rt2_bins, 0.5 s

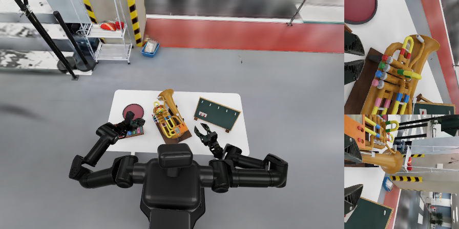R 395 -166 240, 85 45 -27, 47 -88 1, 42. L 448 248 171, 61 -48 -63, -60 -80 3, 9. Camera -147 -10 1415, 47 3 -88, 5 -100 -1

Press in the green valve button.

0 137 178 132 127 130 130 136 146 107 114 124 115 104 255
